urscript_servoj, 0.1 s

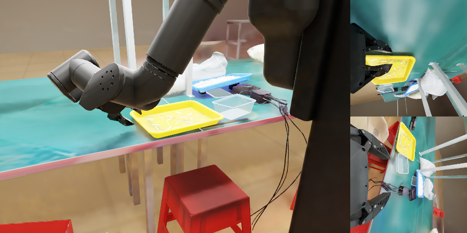R joints 63 -8 -45 -160 -30 42 30, 263 -320 213, 77 25 -58, 29 -96 -4, 108. L joints -11 32 16 -85 57 84 -19, 443 299 56, 43 -64 -64, 5 -69 72, 43. Camera -486 532 448, 85 -37 -38, -40 -92 0
servoj([1.0934, -0.1377, -0.7885, -2.7907, -0.5233, 0.7293, 0.5205]) # right
rq_move(0) # right
servoj([-0.1930, 0.5528, 0.2729, -1.4809, 1.0013, 1.4682, -0.3249]) # left
rq_move(153) # left

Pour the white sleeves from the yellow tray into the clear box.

servoj([-0.1744, 0.5454, 0.2105, -1.4601, 1.0652, 1.3923, -0.2704]) # left
rq_move(178) # left
